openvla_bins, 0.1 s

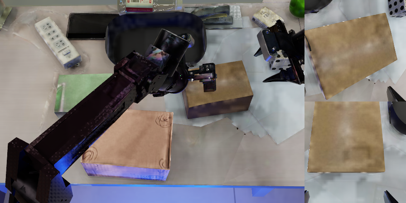R 281 -87 850, -60 41 69, -16 -91 39, 77. L 97 -44 809, 51 3 86, 86 -6 -51, 87. Camera 851, -4 -45 -89

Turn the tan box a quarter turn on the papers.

128 133 138 128 128 128 222 130 132 137 129 128 129 255
